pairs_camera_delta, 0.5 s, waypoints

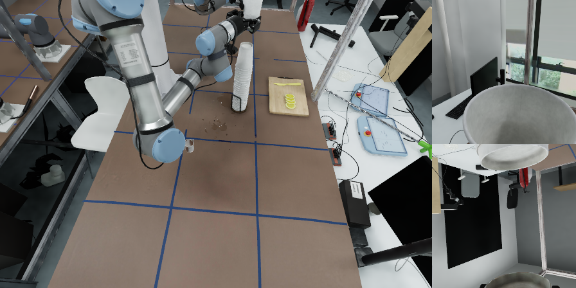R 158 -552 948, 64 -61 46, -76 -59 28, 69. L 150 -567 909, 46 87 -16, -87 40 -29, 88. Camera 1010, 2 -57 -82

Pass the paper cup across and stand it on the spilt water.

R: position x=+0 y=+0 z=+0 rotation rx=+0.1 ry=-0.1 rz=+0.0 grip=+1 | L: position x=+1 y=-1 z=-6 rotation rx=-0.1 ry=+0.1 rz=+0.0 grip=-6
